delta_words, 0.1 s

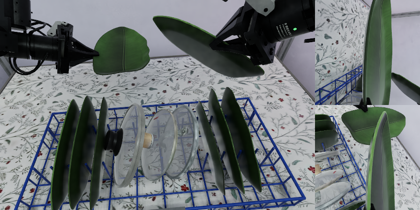R 100 185 321, -66 60 46, 38 -26 89, 2. L -178 280 454, 85 39 35, 40 -92 4, 2. Camera 486, -3 73 69, 100 3 0

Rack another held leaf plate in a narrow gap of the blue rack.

R right 27 up 8 near 16 tipnear 11 cw 14 tipleft 1 close 2 L tipaway 0 close 2
